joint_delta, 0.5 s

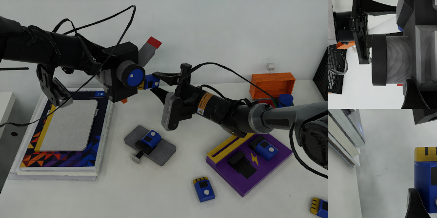R joints 26 140 -90 -37 -52 -44, 519 67 119, 59 81 -1, 31 -21 92, 34. L joints 0 102 -86 -58 52 -103, 467 158 237, 50 -65 -57, 76 64 -6, 38. Camera 6 29 581, 67 3 -74, 0 -100 -4

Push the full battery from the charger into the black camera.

R506497482497477505489 L500500500500500500484
